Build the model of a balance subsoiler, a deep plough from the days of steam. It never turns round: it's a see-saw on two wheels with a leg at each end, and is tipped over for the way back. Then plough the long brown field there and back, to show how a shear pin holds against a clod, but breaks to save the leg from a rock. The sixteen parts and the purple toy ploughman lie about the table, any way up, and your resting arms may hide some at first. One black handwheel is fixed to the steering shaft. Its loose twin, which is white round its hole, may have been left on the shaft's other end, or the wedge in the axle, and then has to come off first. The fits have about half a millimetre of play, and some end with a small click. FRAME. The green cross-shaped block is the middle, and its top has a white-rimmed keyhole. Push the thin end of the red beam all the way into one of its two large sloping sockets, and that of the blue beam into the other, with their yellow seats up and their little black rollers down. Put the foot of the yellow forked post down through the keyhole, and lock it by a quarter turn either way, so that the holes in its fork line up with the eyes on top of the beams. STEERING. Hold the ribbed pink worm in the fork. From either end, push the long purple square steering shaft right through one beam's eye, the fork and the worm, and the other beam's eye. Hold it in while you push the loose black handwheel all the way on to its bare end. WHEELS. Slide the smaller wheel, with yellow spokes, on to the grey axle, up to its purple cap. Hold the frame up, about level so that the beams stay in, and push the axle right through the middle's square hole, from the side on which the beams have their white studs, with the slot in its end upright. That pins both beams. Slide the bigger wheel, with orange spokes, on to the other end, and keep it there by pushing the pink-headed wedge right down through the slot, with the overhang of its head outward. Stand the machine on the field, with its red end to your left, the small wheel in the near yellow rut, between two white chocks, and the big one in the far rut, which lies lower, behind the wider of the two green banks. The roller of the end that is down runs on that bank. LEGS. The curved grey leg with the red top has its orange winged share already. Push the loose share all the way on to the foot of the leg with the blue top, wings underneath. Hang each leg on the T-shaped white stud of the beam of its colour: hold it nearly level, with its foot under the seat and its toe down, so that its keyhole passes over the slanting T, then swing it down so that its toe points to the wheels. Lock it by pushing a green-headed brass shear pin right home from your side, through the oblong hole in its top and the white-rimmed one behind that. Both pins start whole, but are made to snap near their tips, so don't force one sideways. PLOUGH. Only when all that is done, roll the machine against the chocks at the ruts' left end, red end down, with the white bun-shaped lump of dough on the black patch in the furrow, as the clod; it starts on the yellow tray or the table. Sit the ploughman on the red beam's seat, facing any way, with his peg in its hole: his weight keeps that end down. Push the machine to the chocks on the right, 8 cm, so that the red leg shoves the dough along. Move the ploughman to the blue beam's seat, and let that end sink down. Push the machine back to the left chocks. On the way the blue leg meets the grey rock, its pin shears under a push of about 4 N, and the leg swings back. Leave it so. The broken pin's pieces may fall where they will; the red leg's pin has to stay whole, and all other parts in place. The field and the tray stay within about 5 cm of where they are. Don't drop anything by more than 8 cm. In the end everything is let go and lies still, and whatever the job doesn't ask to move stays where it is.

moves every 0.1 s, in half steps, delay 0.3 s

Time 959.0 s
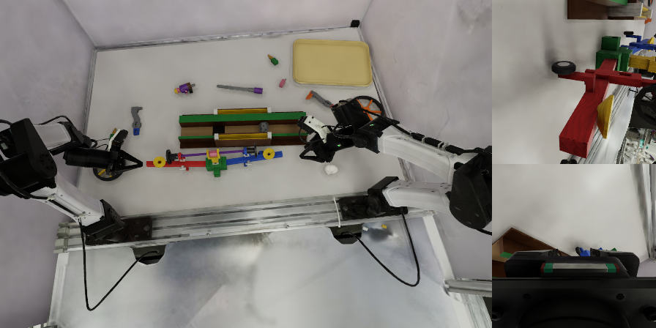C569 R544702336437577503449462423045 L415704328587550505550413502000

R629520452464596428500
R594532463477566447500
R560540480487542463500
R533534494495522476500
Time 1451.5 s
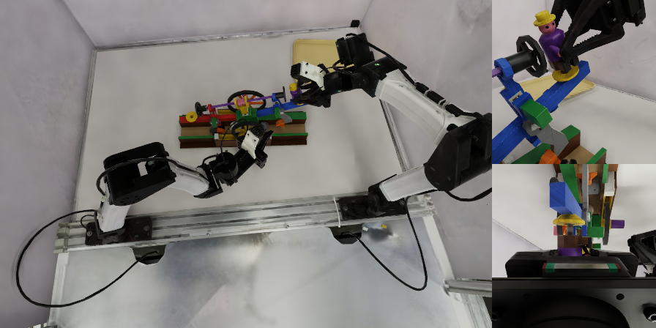C569 R532670369423563514489509401039 L518681345571495571571501429000

R506518503
R511514505503500504500
R513510504505500505500
R519510504503500508500
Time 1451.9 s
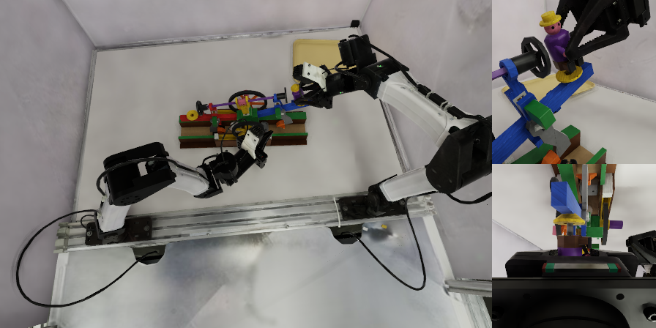C569 R534670369423562514489508401039 L518681345571495571571501429000

R521508503505500509500
R523508503504500512500
R522508501506500511500
R512504502505500509500
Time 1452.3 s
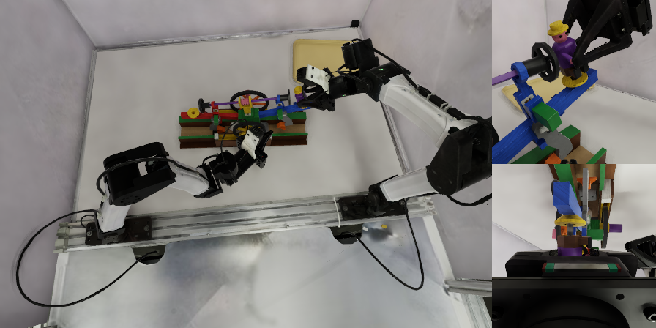C569 R536673368422561514488507401039 L518681345571495571571501429000

R510504501505498509500
R506504501503498510500
R508506503503498508500
R506510503501498506500
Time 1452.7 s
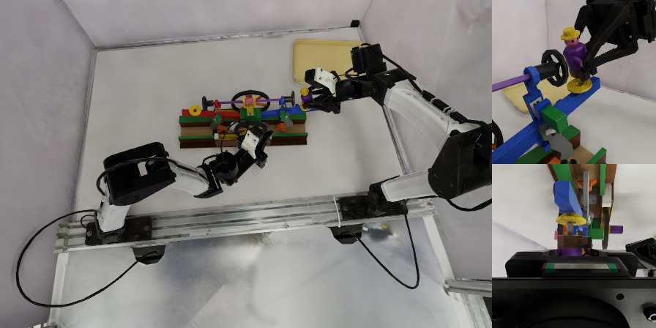C569 R540674368420558516485507401039 L518681345571495571571501429000

R504512503
R502516502501498506500
R500518502
R498514502
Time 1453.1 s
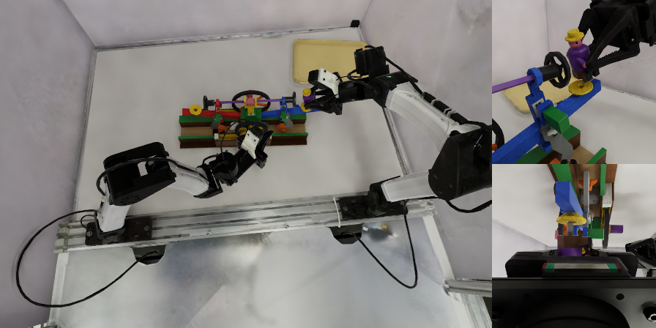C569 R542675368419556516485507401039 L518681345571495571571501429000

R497506504
R497504504
R498506502
R498506502
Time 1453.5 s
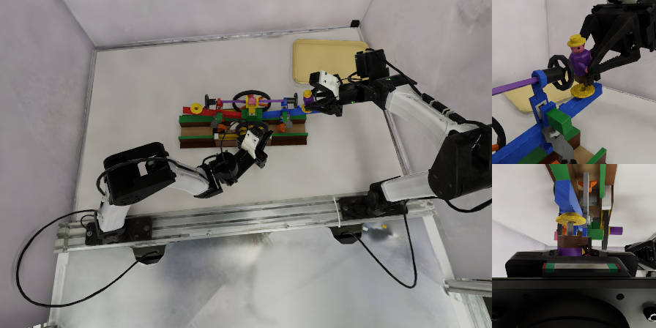C569 R542676368418555516485507401039 L518681345571495571571501429000

R498508502
R498508502
R500508502
R500508500
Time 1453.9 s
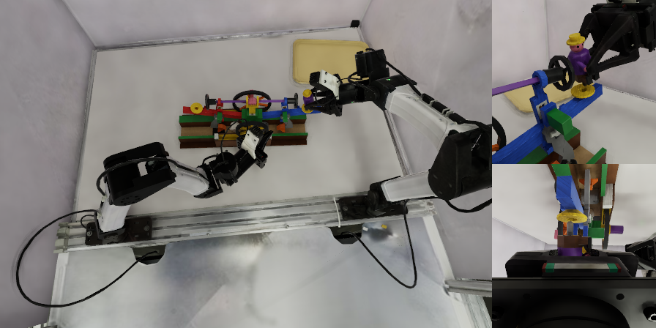C569 R542676368417554517485508401039 L518681345571495571571501429000

R500506500
hold
hold
hold
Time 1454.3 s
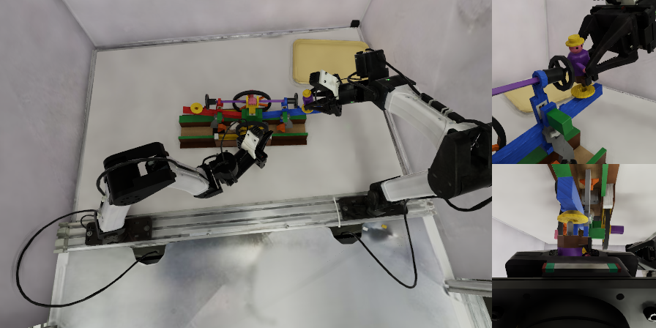C569 R542677369417553516486507401039 L518681345571495571571501429000

hold
R500500498498502502500
R498498498497504506500
R499502496495504511500
R497502496496506515500
R502506500494506519500
R504510503495506521500
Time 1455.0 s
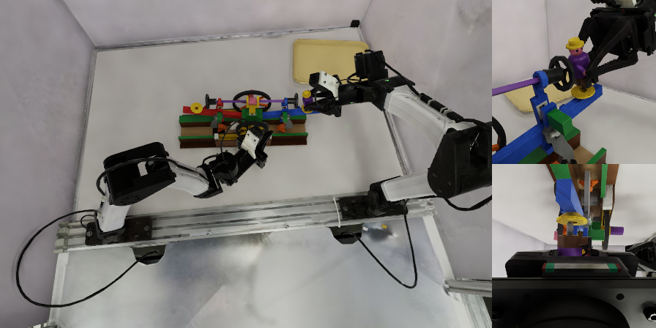C569 R542678368416553516485506401039 L518681345571495571571501429000

R507508505497504523500
R507508505499502522500
R505508505501500522500
R503508504501500520500
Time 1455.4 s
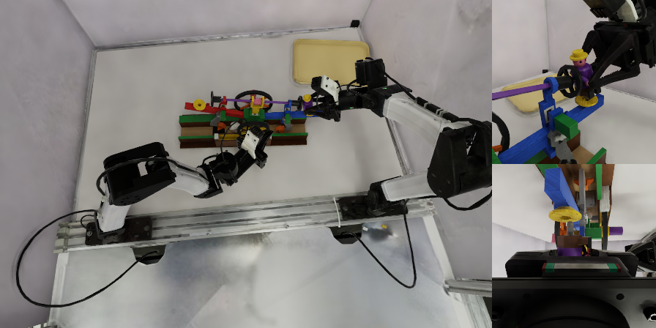C569 R543682368414548516483502402039 L518681345571495571571501429000

R501500504500500516500
R501500504500500514500
R503506504500502512500
R502508502497502510500
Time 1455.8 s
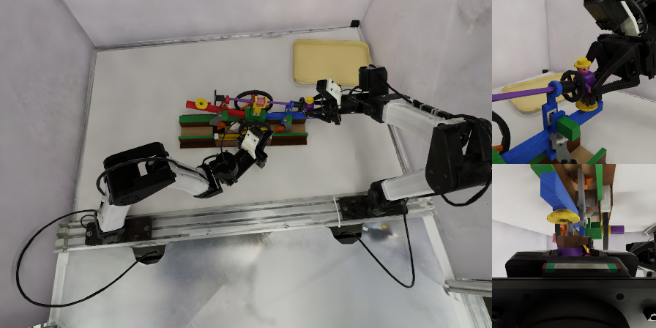C569 R544684368410540517482500402039 L518681345571495571571501429000

R504512501497502508500
R504518501495502509500
R506516501499502504500
R506514501502504502500
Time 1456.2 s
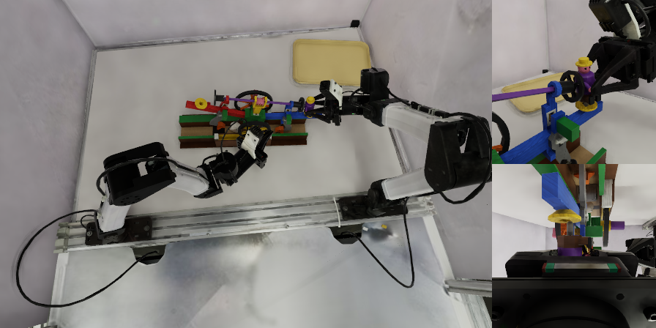C569 R544684368407534517483502402039 L518681345571495571571501429000

R507514505500506498500
R507514505497506496500
R507514505495506495500
R507514505495506495500
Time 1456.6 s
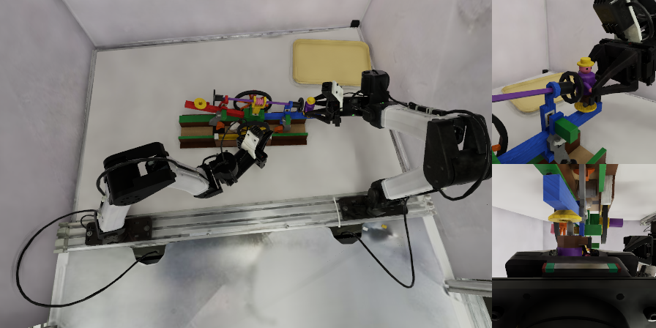C569 R544684368406529515485503401039 L518681345571495571571501429000

R505514505493506495500
R505514505493506495500
R505514505495506495500
R505514505495506495500
R505514505495506495500
R504512503495506495500
R504512503496506497500
R504510503496506497500
R504510503496504497500
R504510503497504496500
R504510503
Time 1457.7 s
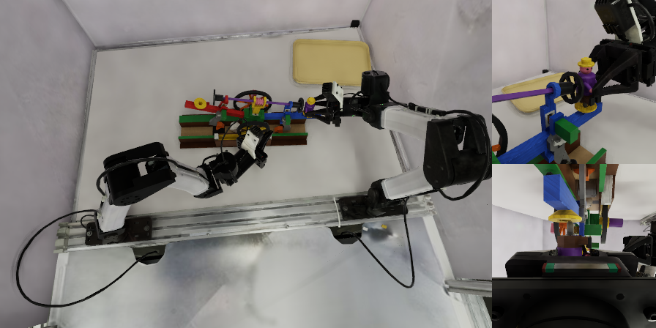C569 R544684367405528516485503401039 L518681345571495571571501429000

R500504500497504496500
R497500496499506494500
R499504496499504496500
R504510497
R506512497
R503516496
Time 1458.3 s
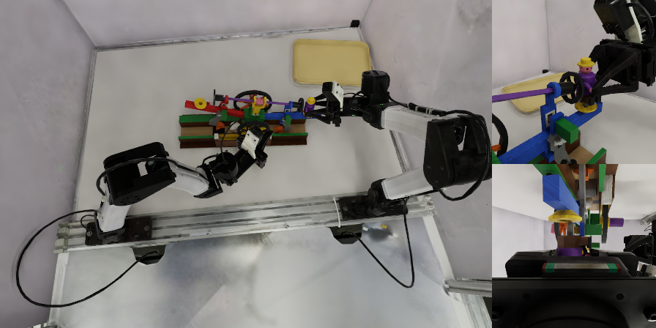C569 R544684368406529517483502401039 L518681345571495571571501429000

R503518496
R503520496
R505520495
R507522495
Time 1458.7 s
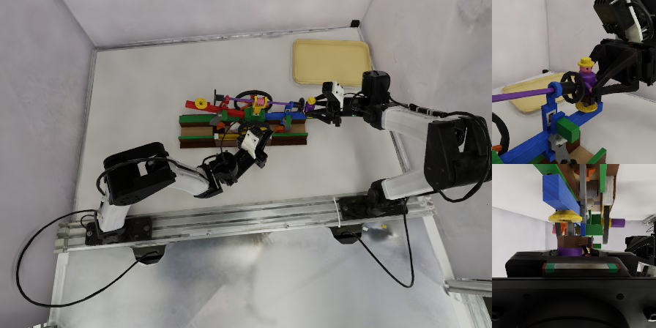C569 R544684368406529517483503402039 L518681345571495571571501429000

R505522495
R506520497
R506520497
R506520497
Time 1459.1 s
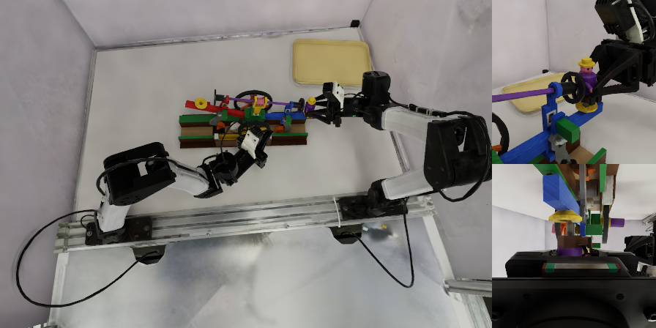C569 R544684368406529517483503401039 L518681345571495571571501429000

R506522497
R506522497
R506522497
R506520497
R498502502497502494500
R493482507499504494500
R497474508501502496500
R501468508506502497500
R503474506506500499500
R502480502506498501500
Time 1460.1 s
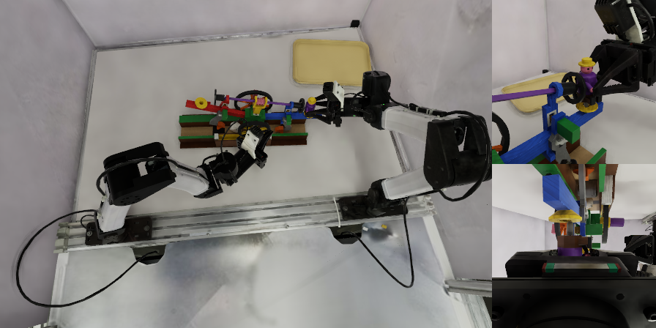C569 R545684368406530518482501402039 L518681345571495571571501429000

R500486500506496501500
R502490500506494503500
R502490500506494503500
R500490500506494503500
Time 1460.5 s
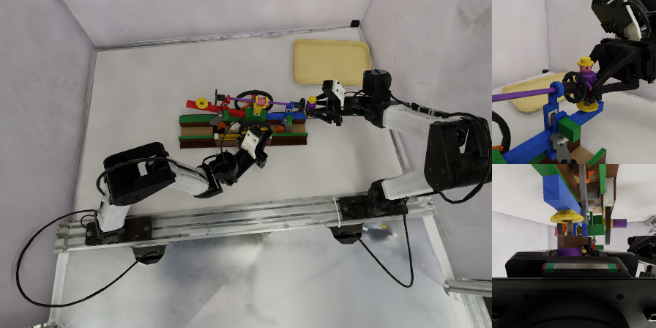C569 R545684368407532519480500402039 L518681345571495571571501429000

R496484497507492505500
R491474495511492507500
R491474495511492507500
R491474495511492507500
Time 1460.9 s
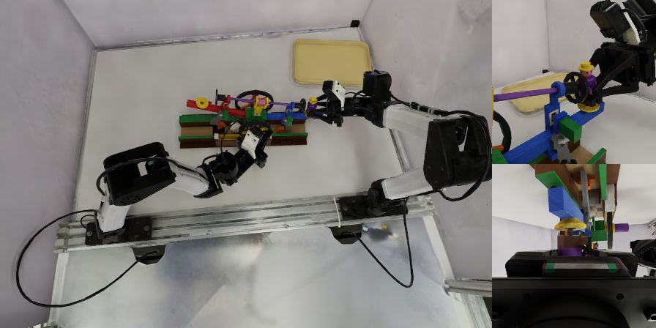C569 R546687369408534520478498402039 L518681345571495571571501429000

R494474497511492507500
R494474497511492507500
R494474497509492507500
R494476497509492505500
R494476497507494505500
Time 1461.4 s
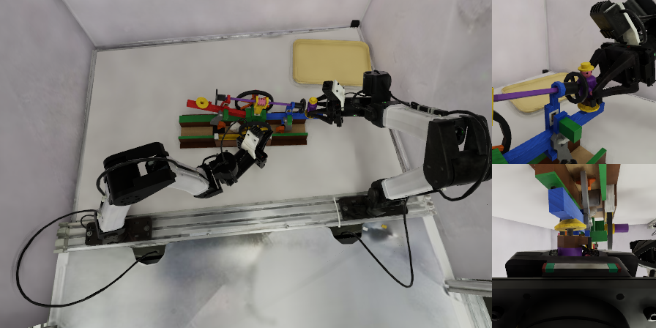C569 R546687369408534519479499402039 L518681345571495571571501429000

R494480499505496505500
R496484501503496504500
R498490502
R498494502
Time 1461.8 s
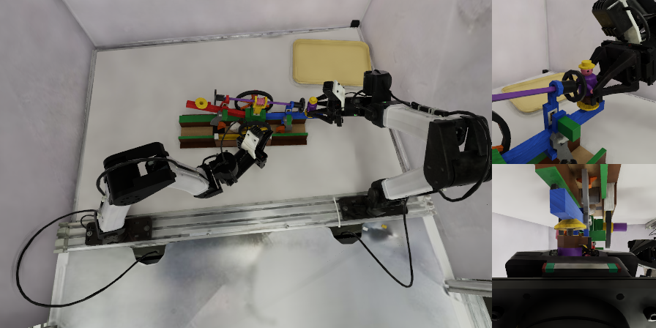C569 R546685369407533519481501402039 L518681345571495571571501429000

hold
R500506498
R500506498
R502506500
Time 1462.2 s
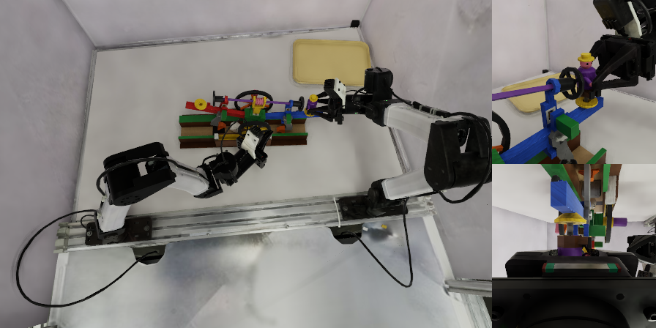C569 R546683369407531518482503402039 L518681345571495571571501429000

R500506500
R500506500
R500504500
R500504500
